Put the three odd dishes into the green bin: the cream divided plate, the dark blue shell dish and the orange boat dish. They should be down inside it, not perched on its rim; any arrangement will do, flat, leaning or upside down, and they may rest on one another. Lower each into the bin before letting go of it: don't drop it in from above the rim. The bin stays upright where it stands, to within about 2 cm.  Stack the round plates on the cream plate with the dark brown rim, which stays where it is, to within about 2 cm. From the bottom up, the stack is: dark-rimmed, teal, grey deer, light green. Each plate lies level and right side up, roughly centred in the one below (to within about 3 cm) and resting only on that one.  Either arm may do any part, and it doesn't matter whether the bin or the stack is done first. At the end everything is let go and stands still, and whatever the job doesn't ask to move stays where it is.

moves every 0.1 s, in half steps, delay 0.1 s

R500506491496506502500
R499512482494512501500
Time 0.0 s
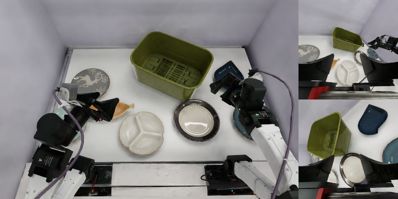C561 R575666358498547588584549476093 L458633331550497587581464453094

R483520464491512505500
R468522447489514508500
R457526439488512511489
R456526440484512513489
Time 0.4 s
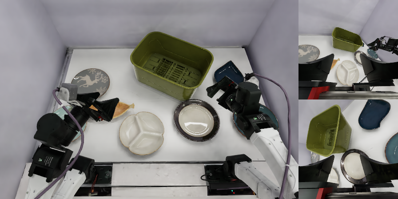C561 R569668353497550587583550474092 L458633331550497587581464453094

R457534442481512515484
R458540443477512517491
R458542443480512518486
R457540446480514518491
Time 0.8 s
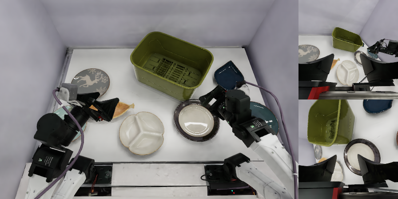C561 R559671344491556582579554471074 L458633331550497587581464453094

R457538446482514517486
R456536449484514516491
R458536452485514515487
R459538454485514515492
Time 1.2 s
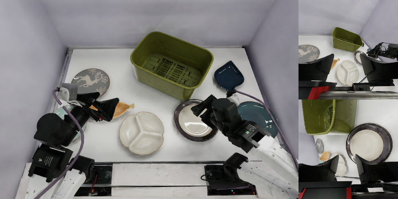C561 R548676335484562576575558468059 L458633331550497587581464453094

R458534457485514515487
R458534457484512513492
R456536458483512514487
R456536458484512513492
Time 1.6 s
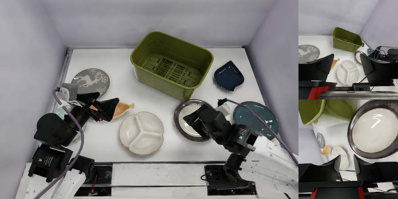C561 R538680326476567571570562465044 L458633331550497587581464453094

R456534458484512513488
R455532459486510512493
R455532459485510510495
R453532460487508509500
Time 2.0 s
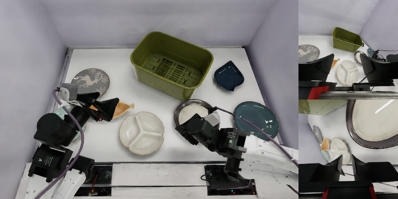C561 R529686317471572563567562460032 L458633331550497587581464453094

R453526460490506510500
R453520464491506512500
R467510482496508509500
R471508489498508508500
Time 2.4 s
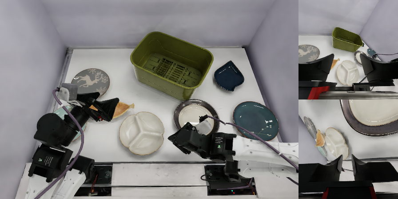C561 R521691309468577555567560456032 L458633331550497587581464453094

R472504490499506507500
R474502489499504507500
R476504493501504506500
R478502498503504505500
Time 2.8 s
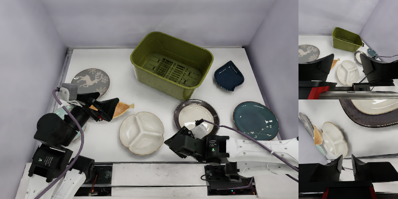C561 R517694305466578553566560454032 L458633331550497587581464453094

R481504499
R487506501504502503500
R493506504503502501500
R498510505504502498500
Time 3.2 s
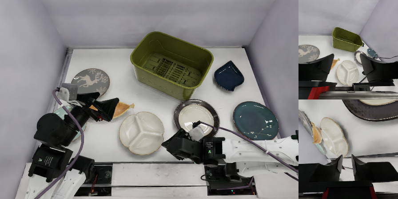C561 R514695304464578552565560454032 L458633331550497587581464453094

R505518504503502494500
R506518503503502494500
R506514503503502494500
R505506504
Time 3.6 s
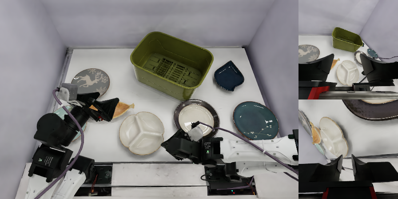C561 R514696304465578552566560454032 L458633331550497587581464453094

R505504504
R505504504
R505502504
R505502504
R505502504
R506504506
R506504506
R506502506
R506502506
R506502506
R506502506
R506502506
R506502506
R505504504
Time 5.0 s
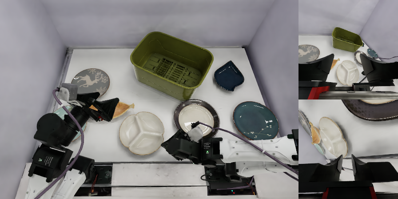C561 R514696304465578552566560454032 L458633331550497587581464453094

R504504503
R503502501
hold
hold
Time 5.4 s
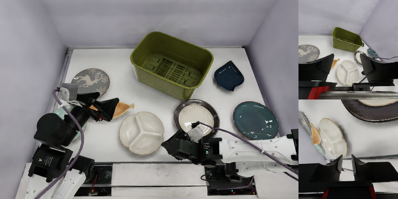C561 R514697304466578553566560455032 L458633331550497587581464453094

R487508505500498504500
R474514510502494508500
R459526518501492511500
R449532523503490510500
R442526532500492509500
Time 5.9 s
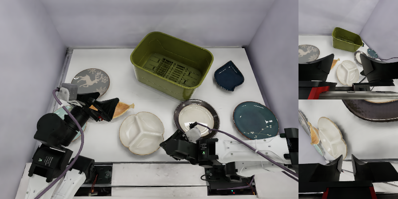C561 R512701305466577554567560456032 L458633331550497587581464453094

R436520533500492509500
R445510528499494510500
R447500524499496510500
R450488521500496512500
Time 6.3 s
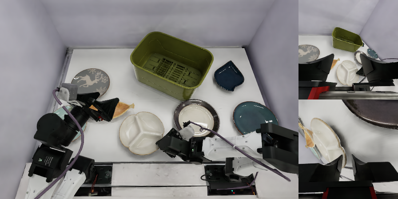C561 R508708309467578553568559456032 L458633331550497587581464453094

R459492516498496508500
R470496512497496506493
R480500509497496504493
R492506502496496502478
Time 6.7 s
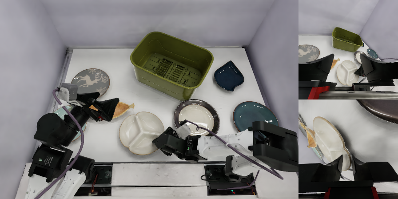C561 R505709311466577554567560456027 L458633331550497587581464453094

R503510494496496500482
R505508493496498502481
R515510490495496496487
R512490493494498494490
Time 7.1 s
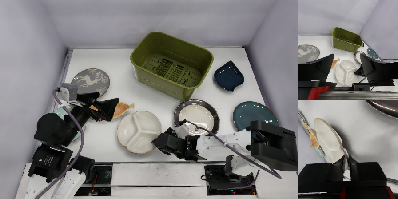C561 R502708312463575555563564456011 L458633331550497587581464453094

R510468497493500492491
R505444502493500492492
R502424504493500492493
R498408508494502497493
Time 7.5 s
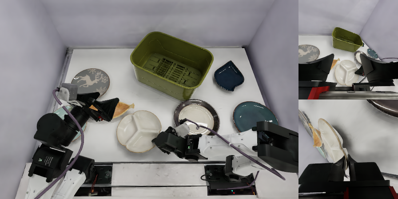C561 R503704312464575555564563455008 L458633331550497587581464453094

R491416509495502503494
R488398511498502508494
R483380514500500512494
R481356515501500515494
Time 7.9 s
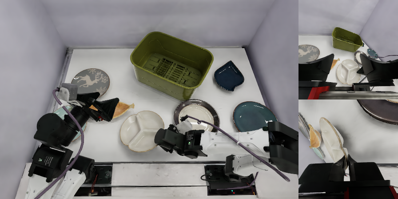C561 R506699311472581551570554453007 L458633331550497587581464453094

R473368517504500520494
R467358523505500527494
R468354524506498528494
R471342527506496528494
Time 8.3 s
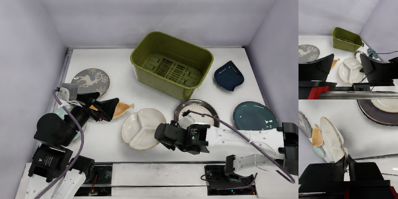C561 R508689311475583549573550453007 L458633331550497587581464453094

R469358526507498530494
R467382523508498532494
R469382526508498532494
R471370534507496530494
